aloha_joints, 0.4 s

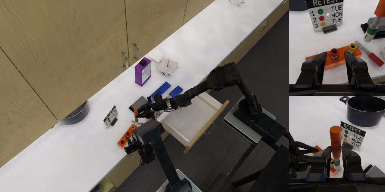R joints 41 37 18 -21 -38 12, 422 126 177, 57 76 -33, 80 -60 0, 19. L joints -11 43 53 0 -73 -1, 393 214 73, 89 -17 -43, -18 -98 2, 37. Camera 29 487 1264, 35 -37 -86, -71 -70 1
[-0.198, 0.757, 0.920, 0.000, -1.280, -0.012, 0.57, 0.713, 0.640, 0.320, -0.361, -0.665, 0.205, 0.29]

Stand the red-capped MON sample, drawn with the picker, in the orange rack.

[0.074, 0.544, 0.939, 0.684, -1.127, -0.142, 0.58, 0.712, 0.657, 0.302, -0.363, -0.659, 0.208, 0.10]
